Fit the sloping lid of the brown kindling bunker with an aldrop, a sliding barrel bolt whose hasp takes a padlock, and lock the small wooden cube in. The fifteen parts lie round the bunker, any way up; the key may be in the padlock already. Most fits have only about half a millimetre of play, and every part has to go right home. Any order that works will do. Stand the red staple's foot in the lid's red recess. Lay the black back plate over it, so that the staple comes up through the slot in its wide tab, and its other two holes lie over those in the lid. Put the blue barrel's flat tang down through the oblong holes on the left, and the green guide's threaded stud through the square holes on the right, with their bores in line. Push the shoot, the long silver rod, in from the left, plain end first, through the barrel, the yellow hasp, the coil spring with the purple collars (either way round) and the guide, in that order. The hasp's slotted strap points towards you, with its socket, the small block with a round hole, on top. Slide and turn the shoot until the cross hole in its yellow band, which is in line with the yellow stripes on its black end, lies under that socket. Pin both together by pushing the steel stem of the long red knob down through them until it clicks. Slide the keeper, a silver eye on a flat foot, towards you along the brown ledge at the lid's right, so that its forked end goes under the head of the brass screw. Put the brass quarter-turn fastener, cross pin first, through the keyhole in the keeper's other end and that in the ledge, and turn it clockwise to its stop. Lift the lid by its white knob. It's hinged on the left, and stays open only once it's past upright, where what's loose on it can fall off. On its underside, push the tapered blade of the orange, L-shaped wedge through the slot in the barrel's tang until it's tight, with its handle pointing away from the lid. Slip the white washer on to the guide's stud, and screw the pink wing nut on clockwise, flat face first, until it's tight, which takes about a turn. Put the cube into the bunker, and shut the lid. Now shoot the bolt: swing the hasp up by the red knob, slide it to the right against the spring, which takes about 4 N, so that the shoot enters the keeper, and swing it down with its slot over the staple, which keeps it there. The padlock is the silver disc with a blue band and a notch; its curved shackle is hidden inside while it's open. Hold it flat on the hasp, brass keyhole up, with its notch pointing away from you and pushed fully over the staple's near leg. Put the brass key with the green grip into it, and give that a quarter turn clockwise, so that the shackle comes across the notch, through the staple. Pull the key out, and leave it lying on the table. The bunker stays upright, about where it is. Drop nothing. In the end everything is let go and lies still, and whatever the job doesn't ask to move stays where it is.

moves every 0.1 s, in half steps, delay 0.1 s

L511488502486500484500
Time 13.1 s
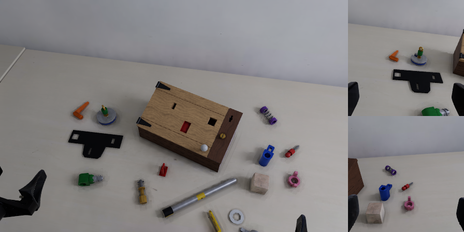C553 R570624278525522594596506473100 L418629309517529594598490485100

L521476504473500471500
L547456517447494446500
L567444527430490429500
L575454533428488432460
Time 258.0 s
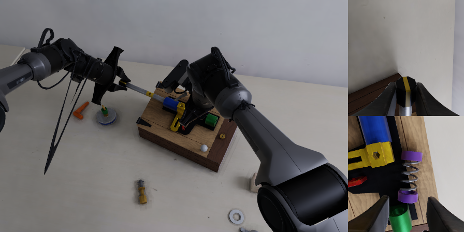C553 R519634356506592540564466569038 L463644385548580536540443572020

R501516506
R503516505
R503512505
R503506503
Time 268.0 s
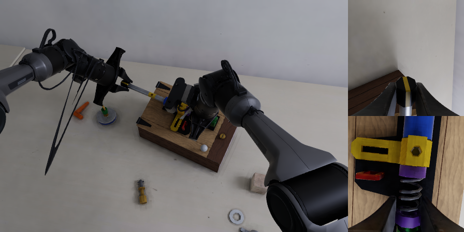C553 R517643354493592538539468586023 L465644384548580536540443572020

L522502487
L516504490
L507504494
L505502497
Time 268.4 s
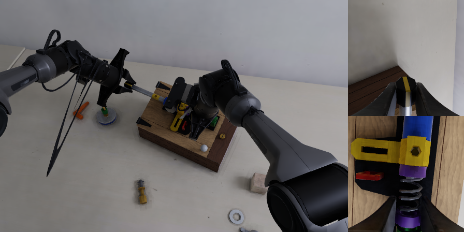C553 R517643354493592538539468586023 L468644383549580536540444572020

L505502497
L505502497
L503502497
hold
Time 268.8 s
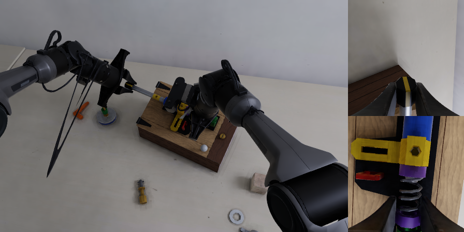C553 R517643354493592538539468586023 L468644382548580536540443572020

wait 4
R504500501 L507500496
R504498501 L515500493
R504500501 L522500489
R504500501 L524500489
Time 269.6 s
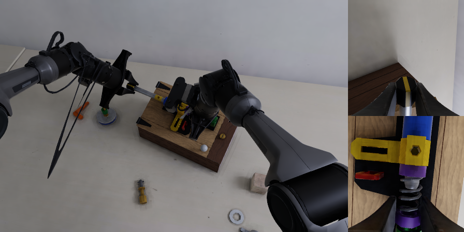C553 R517643355493592538539468586023 L471644381549580536539444573020

R504500501 L522500489
R504500501 L520500490
L520500490
L520500490
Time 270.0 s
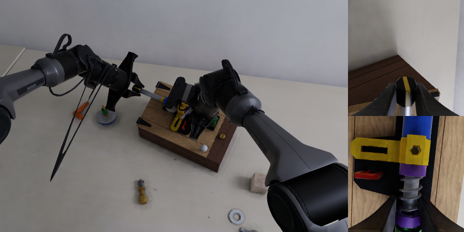C553 R517643355494592538539467586023 L475644379549580536539444573020

L522500489
L520500490
L520500490
L520500490
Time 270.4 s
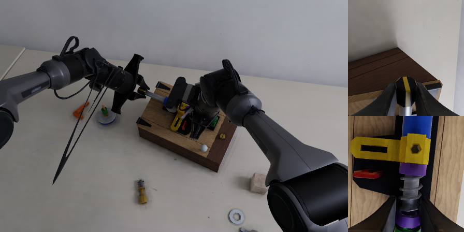C553 R517643355494592538539467586023 L479644377549580536539444573020

L511500494
L504500499
hold
L497500503
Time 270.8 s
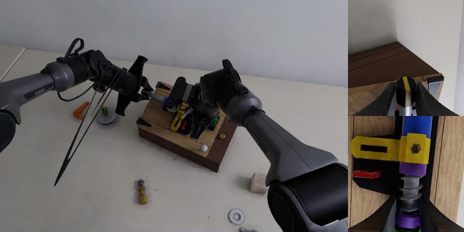C553 R518643355494592538539467586023 L481644376549580536539444573020

L497500503
L497500503
L497500503
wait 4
R500500500500498500514
R500500500500498500510
R498500500500500500507
hold
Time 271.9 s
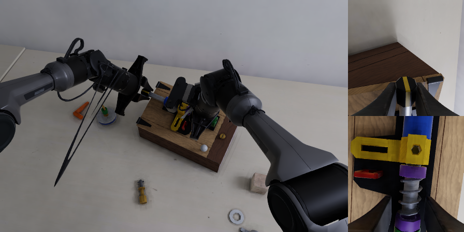C553 R517643355493592538539468586033 L481644376548580536539444573020

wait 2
R499484494
R497470488
R497464484
R497460484
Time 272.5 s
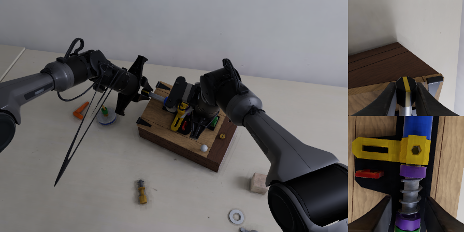C553 R517641354493592537539468586033 L481644376548580536539444573020

R497470488
R500480492
R501488494
R501490494
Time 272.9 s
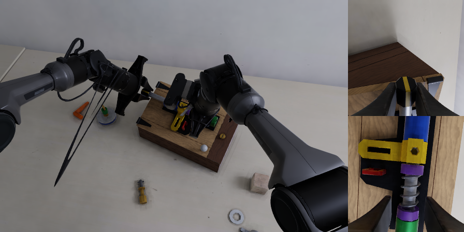C553 R517639353493592538539468586033 L481644376548580536539444573020

R501490494
R501490494
R499492496
R499496496
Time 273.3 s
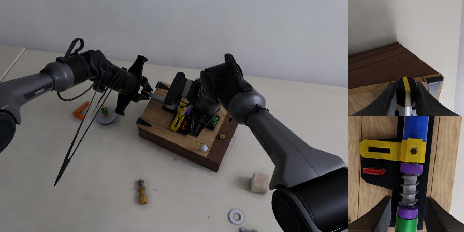C553 R517637353493592538539467586033 L481644376548580536539444573020

hold
hold
hold
R505476497 L500500500500500500509
R509452494502502500500
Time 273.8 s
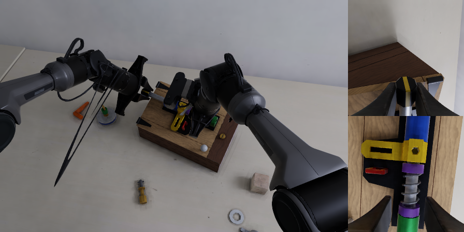C553 R517637352493593537539468586033 L481644376548580536539444573020

R558452522518518500500
R607466551533534499500
R649486566543544501500
R670498570549546502500
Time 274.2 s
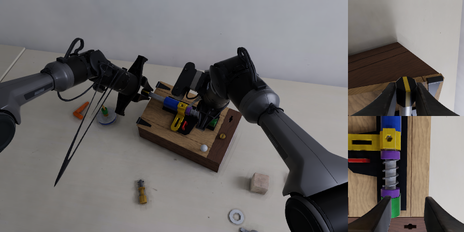C553 R528630357499587550550457575033 L481644376548580536539444573020

R673496553555540507500
R668490540560534512500
R648488511559524520500
R625490492559514526500
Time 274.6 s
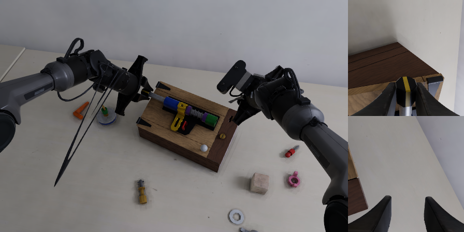C553 R557630363509569572567442547033 L481644376548580536539444573020

R583496458551500538500
R551500434547492545500
R504506403537482560500
R473506383531476567500
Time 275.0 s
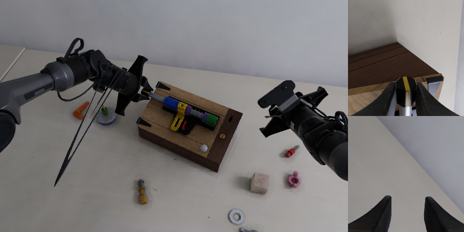C553 R569631353496549587580449532033 L481644376548580536539444573020

R444502371520472573500
R428496364514470577500
R427490381508474568500
R433488396505476560500
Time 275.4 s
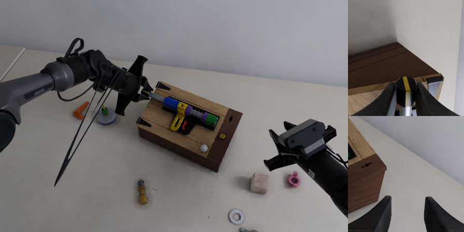C553 R559631331467534588589480541033 L481644376548580536539444573020

R449486425503482544500
R462488445503488534500
R477490468502494520500
R490494482503498512500
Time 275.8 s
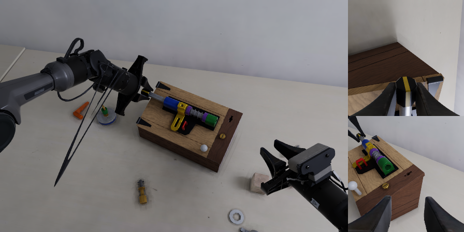C553 R552629322455526586588498547033 L481644376548580536539444573020

R496496491501498506500 L509500494
R499498494 L518500490
R499500494 L524500487
R499500496 L531500483
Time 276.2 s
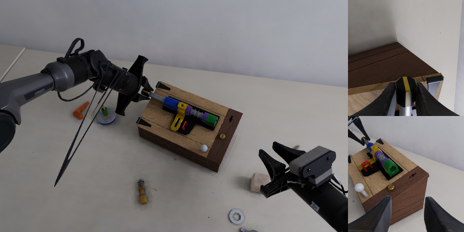C553 R552629321454525585588499548033 L481644376548580536540444572020

L533500483
L531502483
L522500487
L514500491
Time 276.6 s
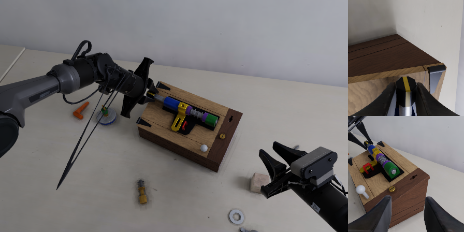C553 R552628321454523585588499548033 L485644374548580536540444572020

R502504500 L509502494
L507502494
L507500494
L507500494
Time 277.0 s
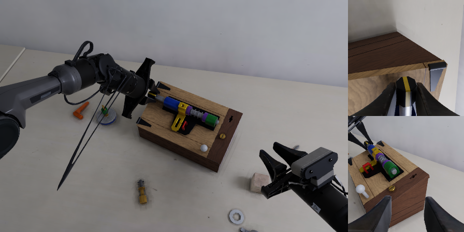C553 R552629321454524585588500548033 L486644373548580536540444572020

L505502497
L505502497
hold
hold
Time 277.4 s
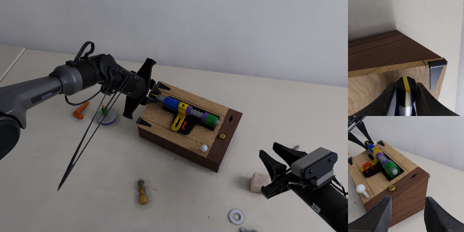C553 R552629321454524585588500548033 L486644373548580536540443572020

hold
hold
hold
R517516521488510501500 L498500500500500500514
R533532540477520499500 L498500500500500500509
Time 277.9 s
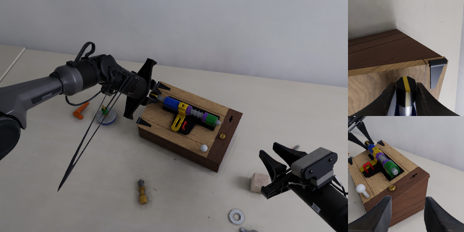C553 R552629321454524585588500547033 L487644373548580536540443572025

R569560573457542499500 L487488495
R598578596441562500500 L475476487
R612584595434580506500 L470470484
R616580584433592510500 L472472482
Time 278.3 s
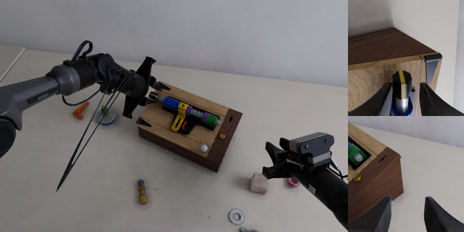C553 R565641334477549584597509521033 L486640372549579538539442571029

R598570557437598513500 L477488489
R584562537440602515500 L482500494
R555552509444604514500 L485508495
R536542488448606513500 L485510497
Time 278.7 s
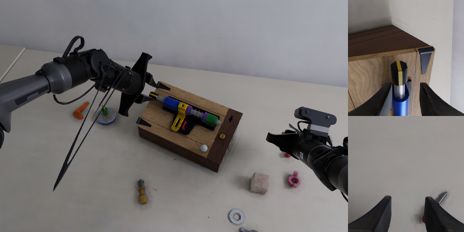C553 R579652342514575564592513464033 L485637371549578538539441571029

R517534474459594509500 L487510497
R505532466464580504500 L487508497
R503538477478552503500 L489506498
R508540488488528501500 L494504499
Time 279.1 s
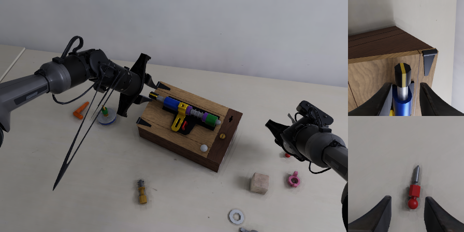C553 R581659339535587536566504425033 L483638370549579536539443572029

R505526497496512499500
R504508501
R503494503
R501490504
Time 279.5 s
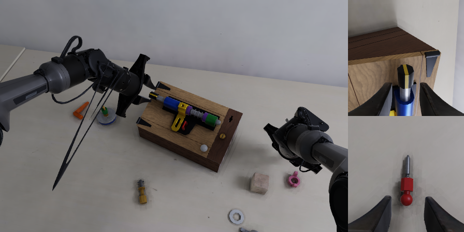C553 R581663338536588532562503422033 L483638370549580536539443572029

R501490504
R501490504
R501492504
R500494502
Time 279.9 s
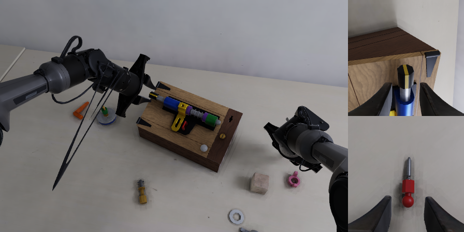C553 R581662339536587533562504422033 L483638370549580536539443572029

hold
hold
hold
hold
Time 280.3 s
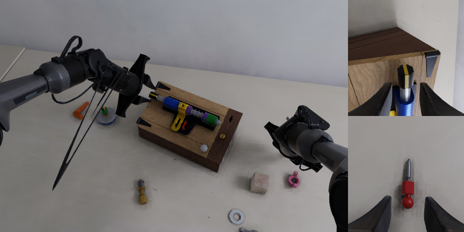C553 R581662339537587532562503422033 L483638370549580536539443572029

hold
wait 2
R507512505504498501500
R512524510509496502500
R515534513509496502500
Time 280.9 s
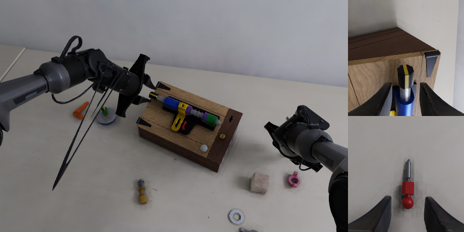C553 R582662340537586535563504422033 L483638370549580536539443572029

R517546511505496503500
R516548509
R516548507
R511534504
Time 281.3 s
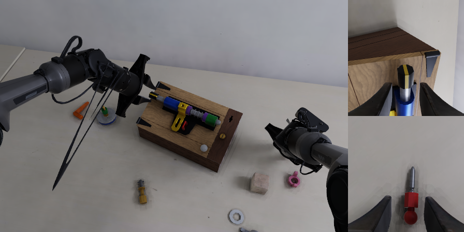C553 R584668341536586537564506423033 L483638370549580536539443572029

R507520505
R503508503503500503468
R503506503503500503468
R502508502503500503482
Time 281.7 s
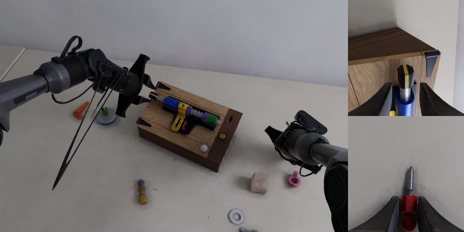C553 R584669342536586537564506423014 L483638370549580536539443572029

R504508499500500502487
R503508497500500502487
R501508496498500500487
R501506496
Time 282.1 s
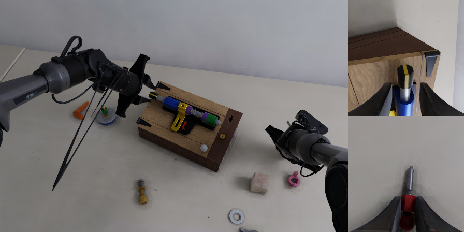C553 R585670343535585538564508424014 L483638370549580536539443572029

R499506496
R499506496
R499506496
R499506496
R499504496
R499504496
R499504496
R500504498
R500504498
R498504498
R500504498
hold
R500504498
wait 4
R500474498 L487480497502498502500
R500444498 L474458495
R473396510513506512490 L429466521522498518500
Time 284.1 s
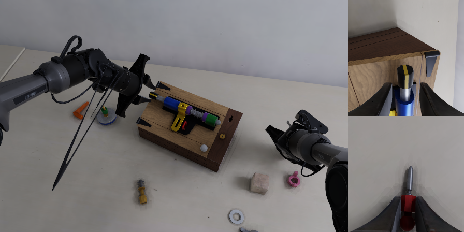C553 R584669342534587536565506424014 L482636370548580536541443571029

R453350528529510520490 L386482549542496532500
R414328547543518538490 L353498568559500547500
R383332554548522553490 L338502574567506557500
R356356545543524568490 L342492563573518564500
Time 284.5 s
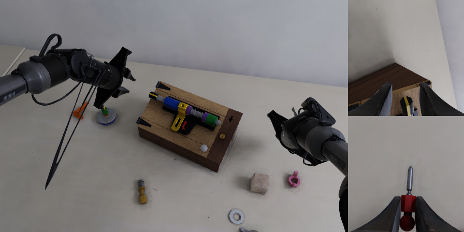C553 R574651345523586545553528419014 L461635379531576557554437556029

R343370540537524578490 L347478551578528569500
R335378533530522584490 L377470526579542571500
R333378530526520584490 L405464504577552572500
R331374524522518585490 L447468471571564567500
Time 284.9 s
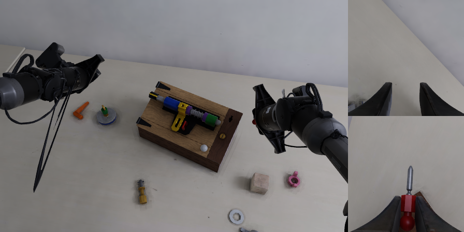C553 R549638350493583555520555419014 L438633385519558580584449517029

R332372518519516588490 L478472445567570563500
R332370509511514592490 L517480406563580554500
R333368505508512594490 L545488378557588547500
R338394498497510591490 L564494358549586530500
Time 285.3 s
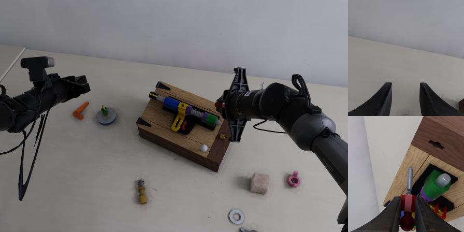C553 R522625352462570560482558421014 L436630373538538584592482466029

R345422490486510589490 L572498348541582518500
R393470496483506565490 L564496359530568506500
R438508505485504544490 L555492376523556501500
R480518512494502522490 L540492408514538497500
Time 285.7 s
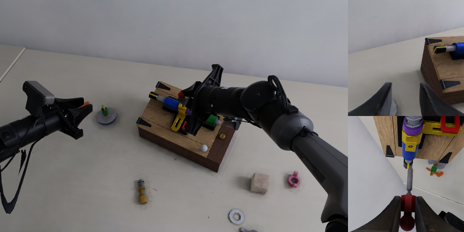C553 R502622352440557556458537417014 L446630351567528568571499430029

R503516516502500510490 L530492430509526496500
R514502516505500503490 L517494457505514495500
R515492513507500503490 L509494476503508495500
R510482510507500503490 L503496487
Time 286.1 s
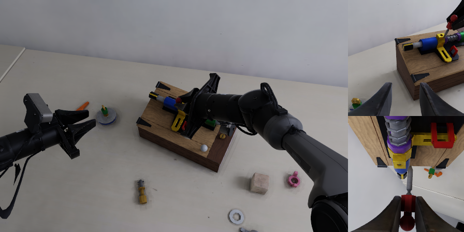C553 R503629354439557556456534417014 L449629343575525562563502422029

R503474505509500502490 L502496489
R500472502506500501490 L504496489
R500470500506500501490 L504498491
R500470502506500501490 L503498493
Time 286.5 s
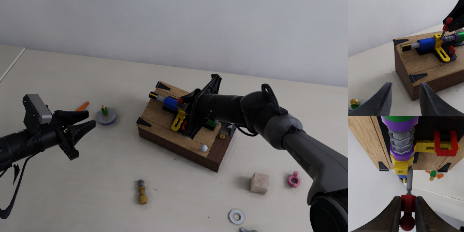C553 R504629355439556556455534417014 L449629342575524561562502422029

R500470502506498501490 L501498496
R500470502506498501490
R500472502506500501490
R500476502
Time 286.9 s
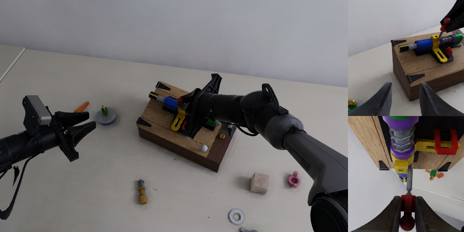C553 R504628354439556556456535417014 L450629342576524561562501422029

R500484502
R500494502
hold
hold
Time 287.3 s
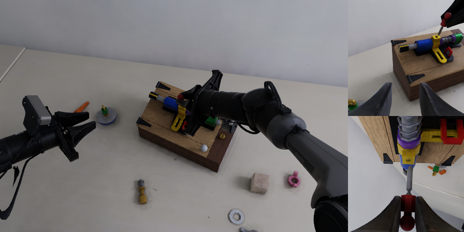C553 R504626355439554557455536418014 L450629342576524561562501422029

hold
R496502501500502502490
R492502502501504504490
R490504502501504506490
R490506500499506506490
R494510499
R495512497
